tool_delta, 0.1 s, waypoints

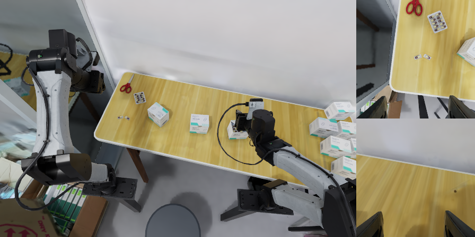R 293 718 456, -3 44 90, 100 -1 4, 57. L -276 560 453, 5 90 44, 100 -2 -8, 56. Camera 862, 2 86 51, 100 -2 0

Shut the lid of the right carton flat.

R470500495500501502499 L501500500499499500501
